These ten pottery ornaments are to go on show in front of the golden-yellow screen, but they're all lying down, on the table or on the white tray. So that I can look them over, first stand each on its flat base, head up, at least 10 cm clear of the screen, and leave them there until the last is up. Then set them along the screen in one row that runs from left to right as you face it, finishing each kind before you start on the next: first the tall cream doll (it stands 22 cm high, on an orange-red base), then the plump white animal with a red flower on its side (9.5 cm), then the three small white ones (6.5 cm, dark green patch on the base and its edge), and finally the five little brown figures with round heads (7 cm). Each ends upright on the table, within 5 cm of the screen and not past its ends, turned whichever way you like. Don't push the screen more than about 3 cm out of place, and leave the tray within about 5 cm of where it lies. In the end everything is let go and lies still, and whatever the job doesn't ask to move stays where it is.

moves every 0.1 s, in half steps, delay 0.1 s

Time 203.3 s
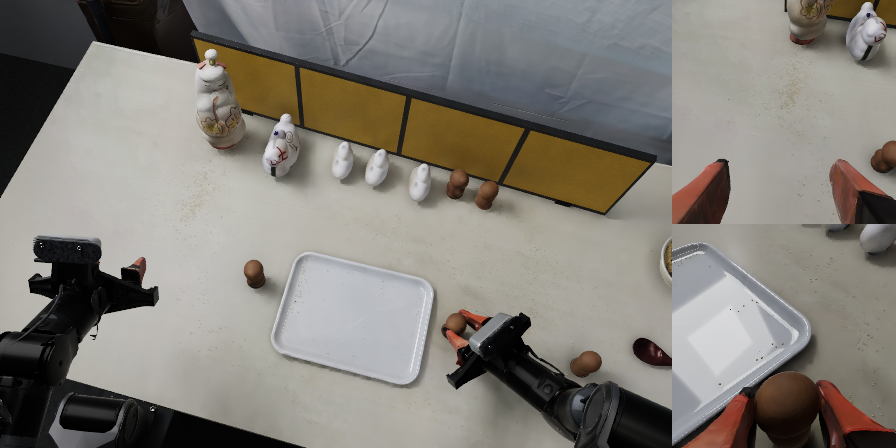C565 R549734317446551567578501562037 L423692328506566575599502490057

R526420549499508498500
R550424592503516497500
R568436618505524495500
R576452635505528496500
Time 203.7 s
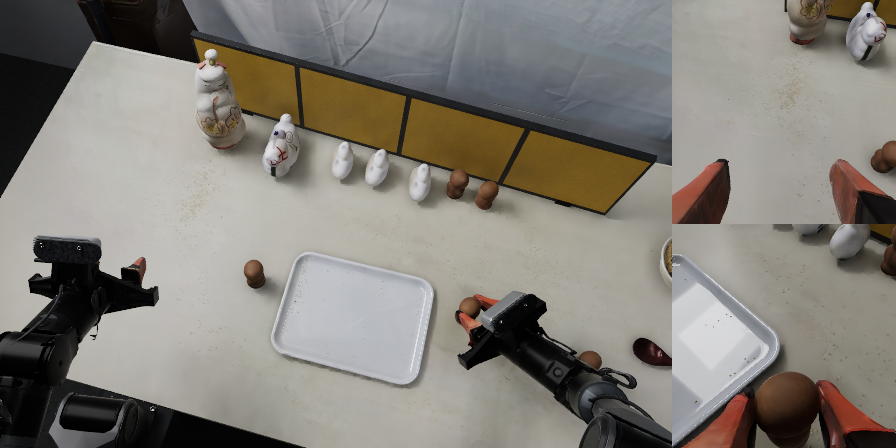C565 R556727324453556568583502556037 L423692328506566575599502490057

R578464641505528496500
R576474641506530500500
R574474644506532500500
R573474646509534504500
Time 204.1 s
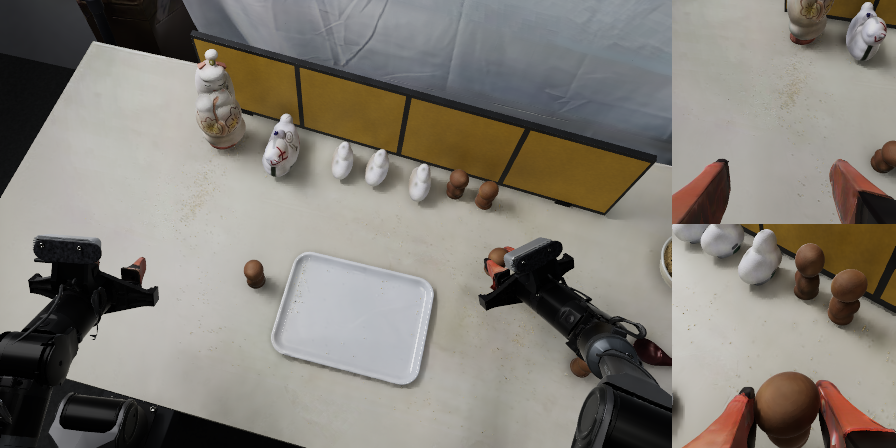C565 R570726346467558575591499542037 L423692328506566575599502490057

R572474648512536505500
R565480640512534507500
R560484631513532509500
R537494591512522507500
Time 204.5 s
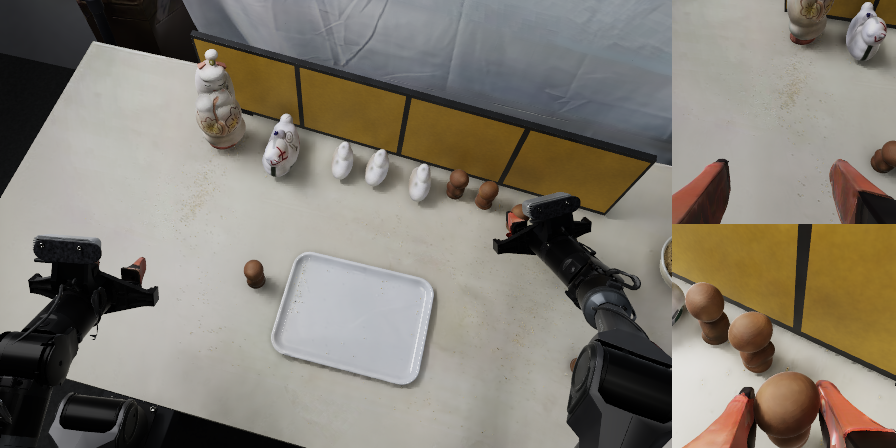C565 R581728365480557580597498525037 L423692328506566575599502490057

R518502557512514505500
R500498531511504503500
R492488523511500501500
R491480521510498499500
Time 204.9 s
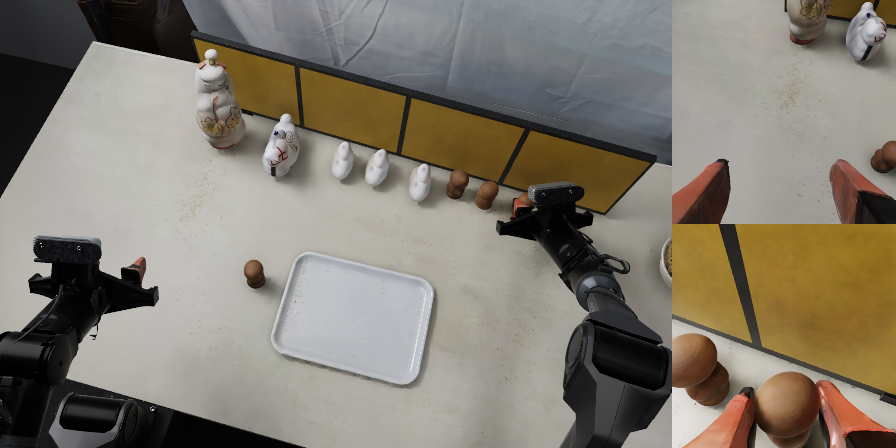C565 R588734375488556582599501513037 L423692328506566575599502490057

R488486518510496499500
R488490516508496500500
R487494514508496500500
R489496511506496500500
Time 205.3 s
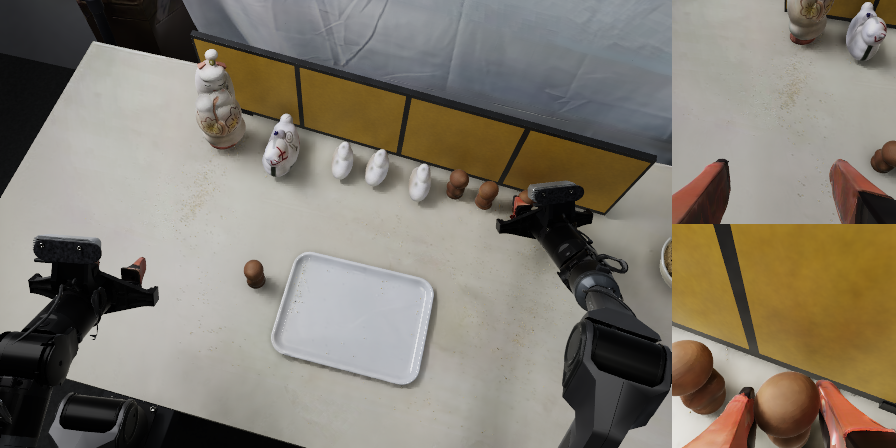C565 R588734376489554584599500513037 L423692328506566575599502490057

R488500509
R489498507
R489498507
R489498505502498501518
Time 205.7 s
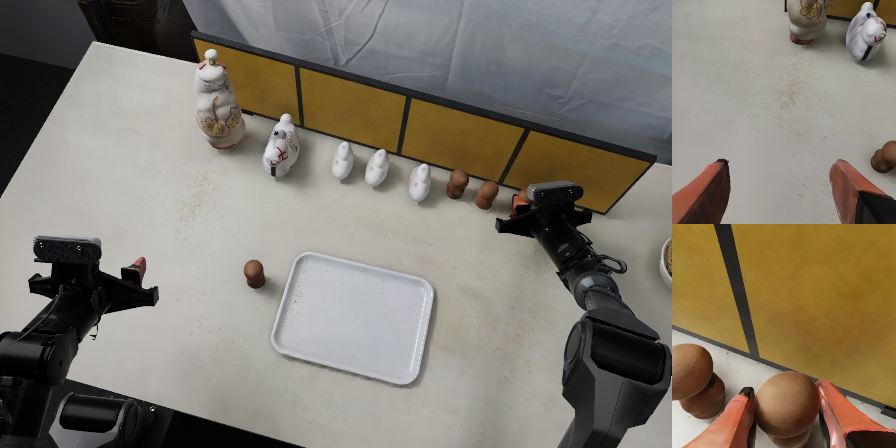C565 R588734377489552585599500513037 L423692328506566575599502490057

R487498506502498501518
R489494505502498501511
R492480508
R494476510
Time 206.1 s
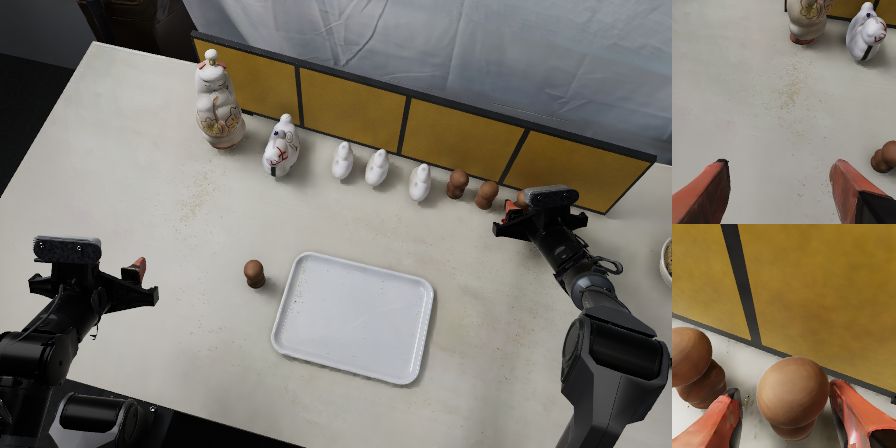C565 R587738376488554583599501514054 L423692328506566575599502490057

R496476507
R500478506
R500480506
R500484506
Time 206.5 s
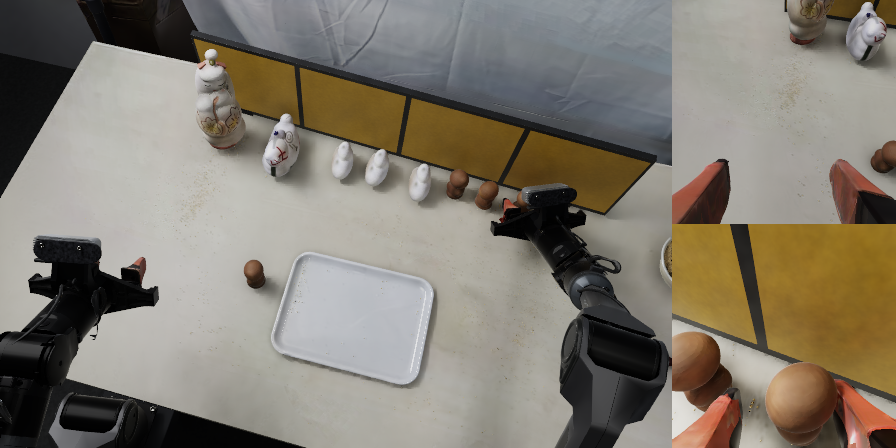C565 R586737377487553584599501514054 L423692328506566575599502490057

R501490504
R501494502
hold
hold
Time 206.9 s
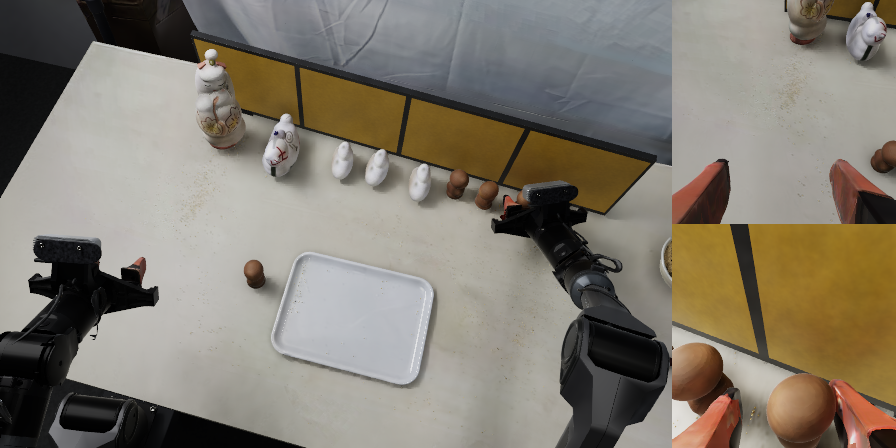C565 R586735377487552584599500515054 L423692328506566575599502490057

hold
R506482476
R510462452
R487430435500492500500
R465410431500484500500
